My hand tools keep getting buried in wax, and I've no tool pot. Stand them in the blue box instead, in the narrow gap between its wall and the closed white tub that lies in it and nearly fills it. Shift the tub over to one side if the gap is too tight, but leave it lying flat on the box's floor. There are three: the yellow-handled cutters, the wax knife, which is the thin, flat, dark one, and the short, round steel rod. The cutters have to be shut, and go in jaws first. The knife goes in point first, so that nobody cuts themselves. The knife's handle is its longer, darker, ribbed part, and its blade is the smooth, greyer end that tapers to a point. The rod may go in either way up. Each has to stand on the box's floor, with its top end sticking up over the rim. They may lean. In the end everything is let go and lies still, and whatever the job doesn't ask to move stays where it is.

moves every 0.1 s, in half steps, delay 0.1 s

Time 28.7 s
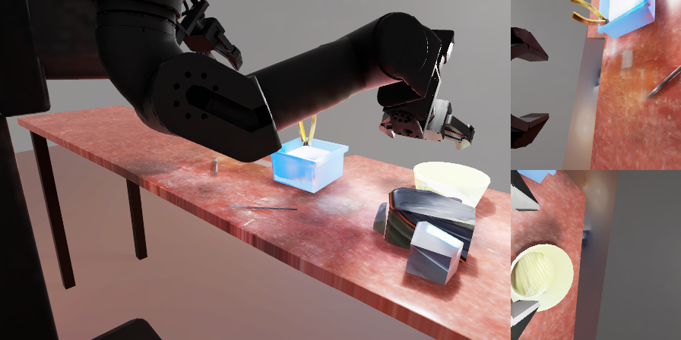C521 R581548422547558567581501442107e480514350 L482523492548574547422511562071e390469519

L469500519
L469500519
L475500513
L479500511
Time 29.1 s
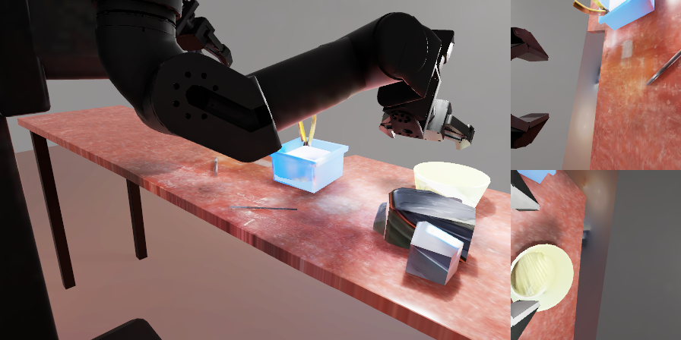C521 R581548422547558567581501442107e480514350 L476523496548574547422511562071e383465519

L486500507
L488500505
L490500506
L490500506
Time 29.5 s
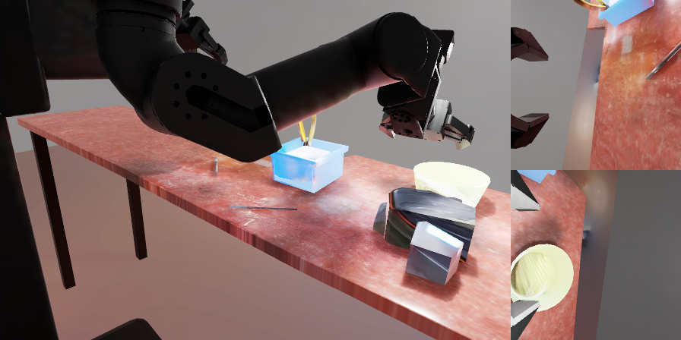C521 R581548422547558567581501442107e480514350 L474523498548574547422511562071e379463519

L490500506
L490500506
L492502504
L496502500
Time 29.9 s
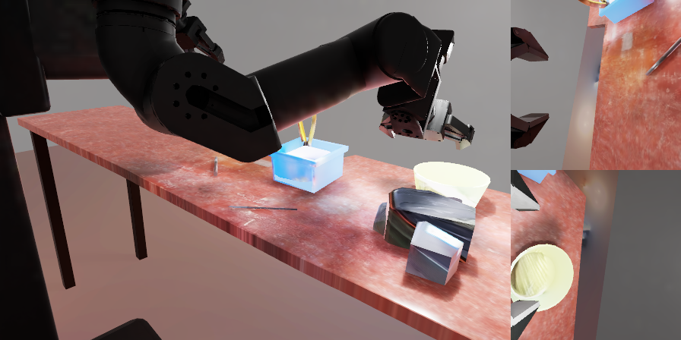C521 R581548422547558567581501442107e480514350 L472523499548574547422511562071e376462519

hold
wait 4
R488498503500498500500
R474496507498494500500
R449494514498490502494e492490460
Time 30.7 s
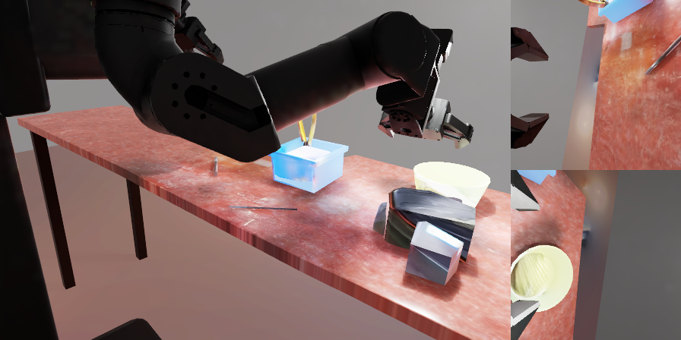C521 R579547423546558567582500443107e479513348 L472523499548574547422511562071e376461518

R435490517498488502494e490486449
R447496512496490500500
R445498513496488500493
R435498517496486502494
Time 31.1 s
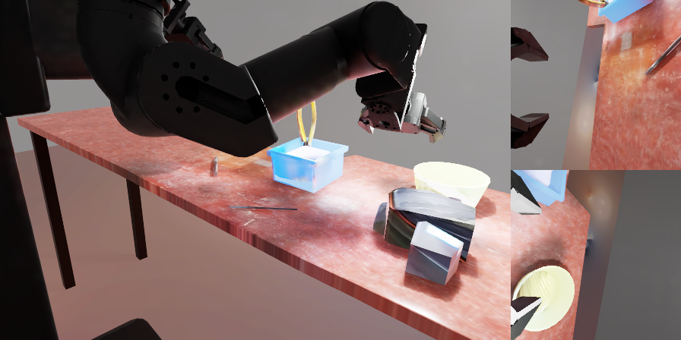C521 R568545426541559570586500450100e477512341 L472523499548574547422511562071e376461518

R427498519496486502500e490484457
R449498514498492500500e500486462
R449504512498490500494
R435506517498486502494
